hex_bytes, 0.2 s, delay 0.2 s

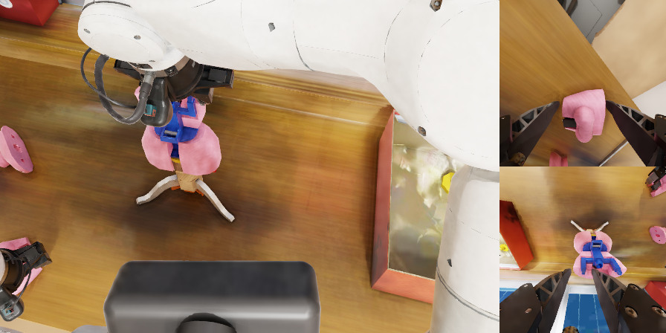R -89 524 411, 7 96 28, -98 2 19, 38. L -425 828 241, -14 97 21, -82 0 -57, 82. Camera 854, -1 87 49, 100 1 0

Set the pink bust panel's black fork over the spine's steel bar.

80080080080080080089C8027FF840800800800000
